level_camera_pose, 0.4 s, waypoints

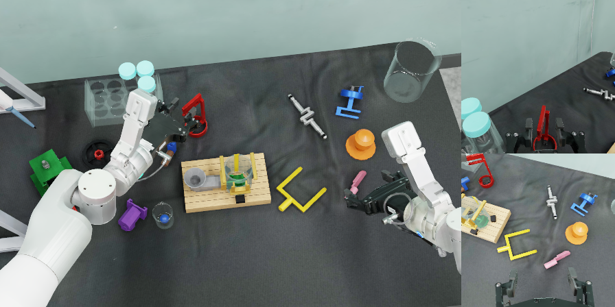R 239 911 384, -33 71 62, 88 0 47, 69. L -95 960 565, 49 27 83, 86 1 -52, 32. Camera 1083, 0 90 44, 100 0 0
R560728346467571562588500547069 L476740391549527583586501448032

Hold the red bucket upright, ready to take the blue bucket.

R560728346467571562588500547070 L477741392550527583586500448032
